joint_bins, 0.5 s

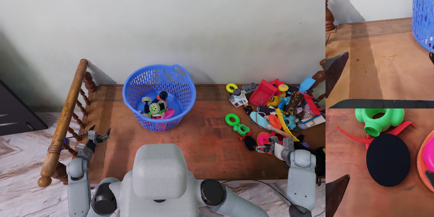R joints -151 28 114 87 55 -39 -55, 310 -647 87, 56 19 -80, 14 -98 -13, 98. L joints 97 -64 -73 -133 -37 36 26, 422 354 150, 94 -21 -27, -21 -98 0, 101. Camera -100 9 1152, 55 -3 -84, -2 -100 3

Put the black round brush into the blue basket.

118 130 128 126 149 124 141 254 128 128 128 128 128 128 128 255
